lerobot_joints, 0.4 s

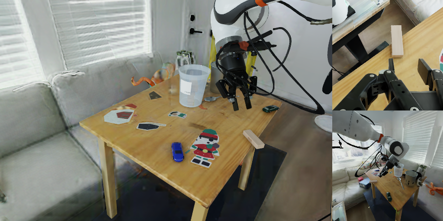R joints -12 11 -2 -102 19 77 27, 452 -20 79, -50 44 -75, 67 74 -2, 42. Camera 323 605 420, 48 -71 -52, -83 -56 0
{"j1.pos": -11.9, "j2.pos": 11.5, "j3.pos": -2.0, "j4.pos": -102.0, "j5.pos": 18.5, "j6.pos": 76.7, "j7.pos": 27.4, "grip.pos": 48}

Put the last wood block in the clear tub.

{"j1.pos": -12.5, "j2.pos": 13.9, "j3.pos": -1.9, "j4.pos": -102.3, "j5.pos": 20.6, "j6.pos": 73.6, "j7.pos": 25.5, "grip.pos": 48}
